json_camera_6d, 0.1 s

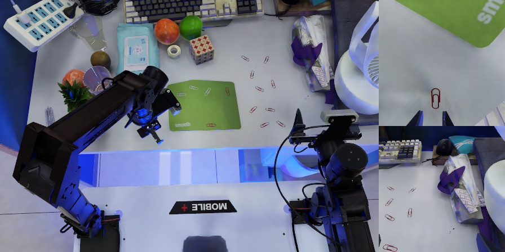R 326 -35 800, -5 -84 53, 100 -5 3, 88. L -126 2 885, -4 33 94, 55 80 -25, 19. Camera 871, -1 -32 -95
{"right": {"position": [0.326, -0.035, 0.800], "rotation": [0.000, -0.536, -0.845, 0.999, -0.046, 0.028], "gripper": 0.088}, "left": {"position": [-0.126, 0.002, 0.885], "rotation": [0.837, -0.504, 0.212, 0.545, 0.799, -0.253], "gripper": 0.019}}

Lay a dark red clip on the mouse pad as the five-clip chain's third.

{"right": {"position": [0.326, -0.035, 0.800], "rotation": [0.000, -0.535, -0.845, 0.999, -0.046, 0.028], "gripper": 0.088}, "left": {"position": [-0.127, 0.002, 0.887], "rotation": [0.843, -0.497, 0.206, 0.536, 0.805, -0.255], "gripper": 0.020}}
